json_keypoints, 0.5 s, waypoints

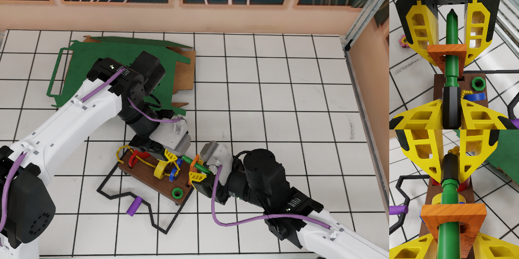R 247 -52 150, 47 76 -45, 85 -53 -1, 29. L 278 -1 175, -34 -57 -75, -84 54 -4, 14. Camera 1 -4 859, 44 -5 -90, -3 -100 5
{"right": {"points": [191.2, -143.9, 203.8, 226.6, -39.4, 150.6, 268.3, -65.5, 149.9]}, "left": {"points": [318.2, 68.1, 265.2, 263.7, 8.6, 174.8, 292.1, -9.7, 176.0]}}

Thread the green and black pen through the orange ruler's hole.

{"right": {"points": [190.0, -142.3, 196.4, 230.0, -39.9, 144.7, 262.1, -59.6, 144.3]}, "left": {"points": [317.7, 70.4, 261.5, 270.6, 9.1, 169.2, 287.4, -1.7, 170.0]}}
